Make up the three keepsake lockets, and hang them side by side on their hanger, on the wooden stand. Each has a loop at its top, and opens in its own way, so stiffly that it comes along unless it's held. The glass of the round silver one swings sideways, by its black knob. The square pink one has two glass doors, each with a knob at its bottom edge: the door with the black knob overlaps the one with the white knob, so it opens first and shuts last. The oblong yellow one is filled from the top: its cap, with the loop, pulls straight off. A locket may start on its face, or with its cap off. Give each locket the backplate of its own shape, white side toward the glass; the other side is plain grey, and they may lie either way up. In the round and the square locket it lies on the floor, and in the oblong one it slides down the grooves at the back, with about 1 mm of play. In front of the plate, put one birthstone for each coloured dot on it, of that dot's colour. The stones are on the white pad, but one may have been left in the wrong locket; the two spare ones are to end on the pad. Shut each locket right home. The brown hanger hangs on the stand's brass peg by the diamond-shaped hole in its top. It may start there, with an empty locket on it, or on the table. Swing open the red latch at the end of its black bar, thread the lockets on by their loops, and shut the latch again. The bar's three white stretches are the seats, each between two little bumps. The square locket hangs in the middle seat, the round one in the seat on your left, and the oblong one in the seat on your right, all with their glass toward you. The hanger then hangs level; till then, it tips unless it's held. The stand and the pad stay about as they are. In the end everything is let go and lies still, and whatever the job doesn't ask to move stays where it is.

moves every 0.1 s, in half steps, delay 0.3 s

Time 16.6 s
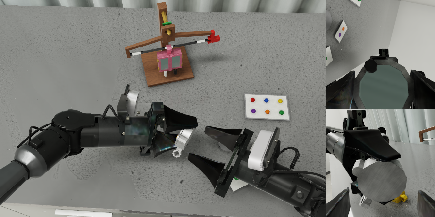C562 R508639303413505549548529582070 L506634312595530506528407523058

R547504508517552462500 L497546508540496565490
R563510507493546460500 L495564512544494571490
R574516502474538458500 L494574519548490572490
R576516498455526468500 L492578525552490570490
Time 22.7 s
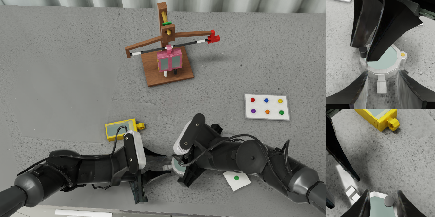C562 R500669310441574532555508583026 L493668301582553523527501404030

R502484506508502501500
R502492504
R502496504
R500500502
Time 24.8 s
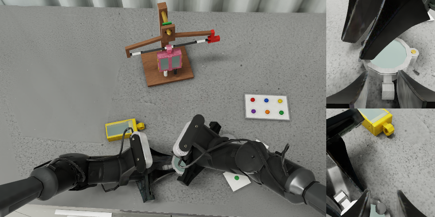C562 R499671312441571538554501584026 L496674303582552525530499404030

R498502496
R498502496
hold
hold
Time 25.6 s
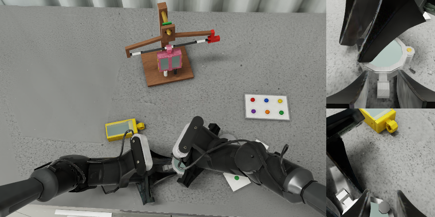C562 R499672312440572536553502585026 L496675302582552524529499404030

R500500500500498500491 L500498502500500500489
R500498500500500500491 L500498502500500500489
R498500498500498500491 L500498502502500500489
hold
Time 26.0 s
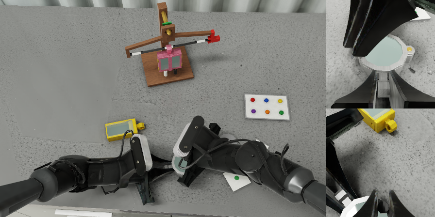C562 R499672312440572536553502585011 L496675302582552524529499404012

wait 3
R518500498 L500510502
R538500501 L500520502
R554502493 L500518502
R563502489 L498518500
R560504477496506500491 L494518501496496504490
R555506465494506501491 L494518501494496504490
R546506456494504501491 L494518501494496504490
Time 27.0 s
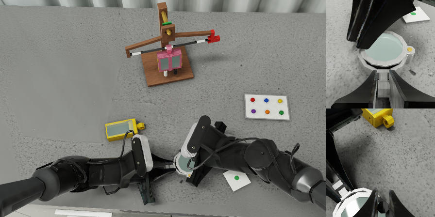C562 R504672312440572535550500586010 L497675302583550524527501404012

R540506448494502501491 L492518501494496504490
R529508441 L492518503496496504490
R521508436 L492516503496496504490
R510508433494500502491 L492516501496498504490
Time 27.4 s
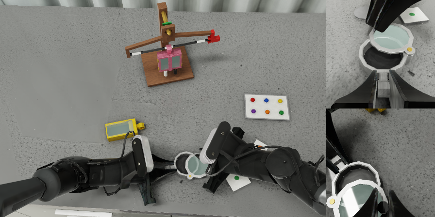C562 R513672308441572537553500585010 L497675302583550524527501404012

R500508430494500502491 L494516501496498504490
R486508433494500502491 L494516501494498504490
R476508434492498503491 L494516501494498504490
R476506452492498503491 L494516501494496504490
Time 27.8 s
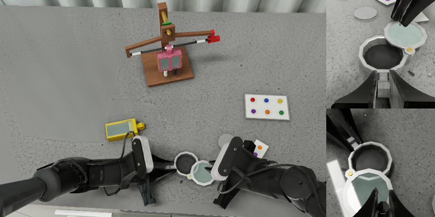C562 R517672300442572538554499584010 L497675302584549524527501404012

R484506471492498501491 L494516499494498504490
R493504493494504501491 L496516498495498506490
R500504502494508502491 L496516498497500506490
R500504504494508502491 L496516498497500506490
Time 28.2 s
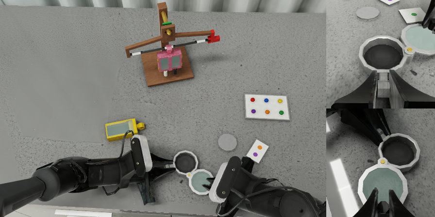C562 R515672291441572536551499586010 L497675302583549525528501404012

R500506502496506502491 L496516498497500506490
R500504502496506502491 L496516498497500506490
R500504502496506500491 L496516498497500506490
R500504500496504500491 L496516496497500506490
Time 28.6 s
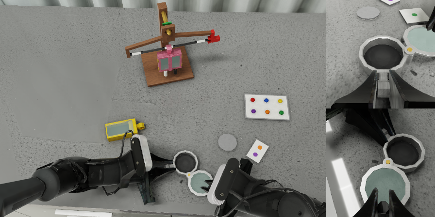C562 R514672290440572536551499586010 L497675302583549525528500404012

R500504500496504500491 L496516496497500506490
R500504502 L496516498497500506490
R500504502 L496516498497500506490
R500502500500500500491 L498506498498500504490
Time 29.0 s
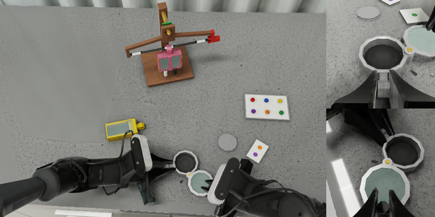C562 R514672290441572536552500586010 L497675302583549525529500404012

R500500500502498500491 L498498498
R500500500502498500522 L500490498500500502490
R500500500502498500522 L500484500
R502500502502498498516 L500484500
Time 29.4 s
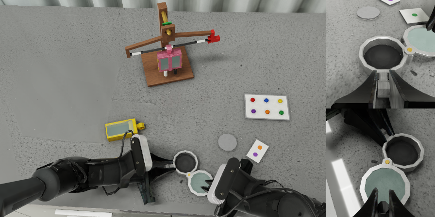C562 R514672290441572536552500585010 L497675302583549525529500404012

R504502504 L502486500
R504484506 L504486500504502498516
R502468506 L504486500504502496516
R509454507504506500500 L506486499504502498513
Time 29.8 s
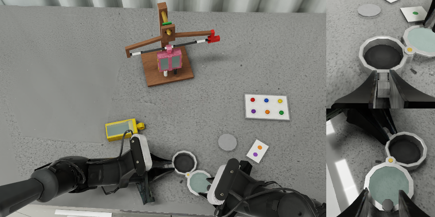C562 R514672289440572534552503586031 L496675302582551525530499404012

R517450509504516500500 L506486499
R541448515504530502500 L494464497
R560446519504538502500 L481446494
R580444523506544501500 L490442501512494499532
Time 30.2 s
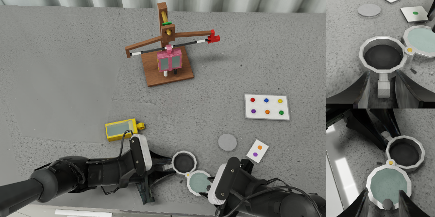C562 R515668289441573534552502585031 L496675302582551525530499405027

R593444528506546501500 L505450510522486498532
R603448529508546499500 L555458533527474510518
R605452529508546499500 L593464552528466518500
R570464526508532499500 L576478546517472517500
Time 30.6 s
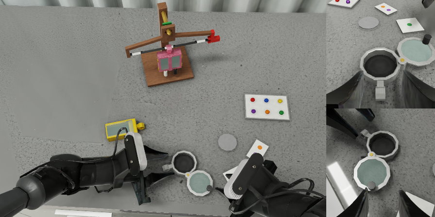C562 R524661289449574543568504574031 L495667301583549527530503405048

R570470526508530499500 L590500549496472526500
R581468527508536499500 L615510552483472532500
R587472527508542499500 L631514555469468537500
R580478525508542499500 L627520555459466538500
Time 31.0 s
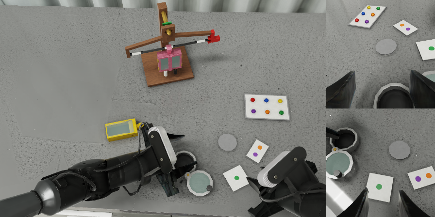C562 R539656291460575553583504556031 L508661308574549546542518411058

R560486523508536499500 L589524537454478530500
R544492520508530499500 L554520520456490520500
R526492520508520501500 L521504506473500510500
R518492521508514499500 L502488506490502505500
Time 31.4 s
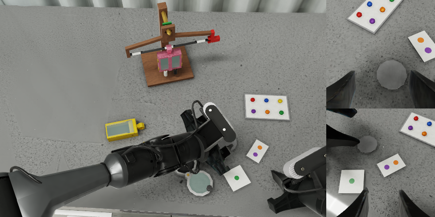C562 R551654293473575560593503538031 L529666318553571546556511418058

R512490521510506497500 L495480506
R510490521510506497500 L495476508506502499500
R510488521510504499500 L495474508508502497500
R510488521510504499500 L497474508508502497500
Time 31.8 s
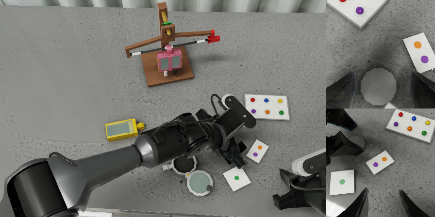C562 R554654292478575562596504529031 L534671318546582533558500419058

R508490519510504499500 L497476506506502498500
R503494514506502499500 L497478506506502498500
R501498508 L496484504
R500502504 L498490502
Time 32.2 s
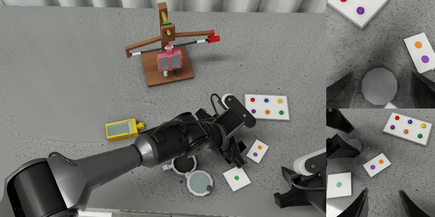C562 R555653294479573565596502528031 L534670318547582533558500419058

hold
hold
hold
hold
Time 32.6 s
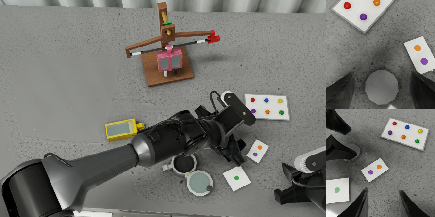C562 R555652295479572567596502528031 L534668319548581535557501418058

hold
L500514500
L500528500
L502538498
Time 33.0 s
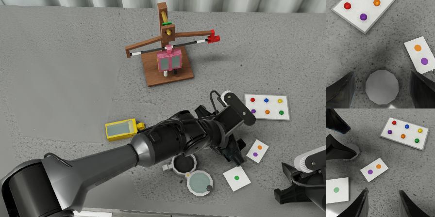C562 R555653295480572566596502527031 L534668319548581535557502418058

L502546498
L502548500
L500546500
L500540500
L500534500
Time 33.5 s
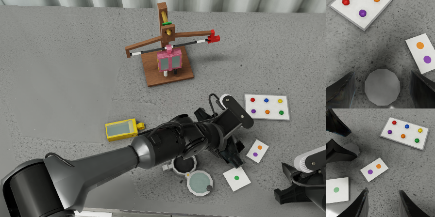C562 R555653295480572566596502528031 L534671319548580535557502418058

L502526500
L500522500
L500518500
L500518500
